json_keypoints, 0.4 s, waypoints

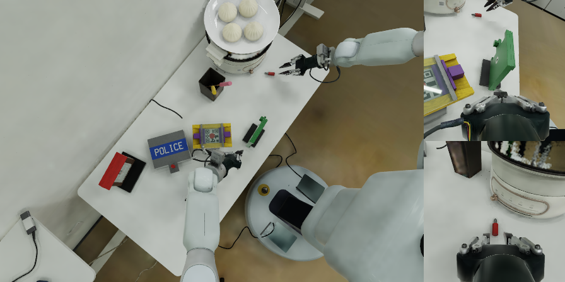R 489 -455 46, 61 35 -71, 50 -86 1, 30. L 412 -25 103, -18 -68 -71, -93 -11 35, 0. Camera 434 161 1176, 10 -13 -99, -80 -60 0
{"right": {"points": [415.8, -496.6, 131.0, 477.0, -433.1, 46.0, 501.9, -475.9, 46.4]}, "left": {"points": [434.5, 57.4, 187.8, 403.2, -25.8, 106.5, 421.8, -23.5, 99.5]}}

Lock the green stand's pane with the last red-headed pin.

{"right": {"points": [442.6, -479.2, 97.9, 503.0, -414.8, 12.9, 528.0, -457.5, 12.8]}, "left": {"points": [434.6, 57.4, 187.9, 403.3, -25.8, 106.6, 421.8, -23.5, 99.5]}}
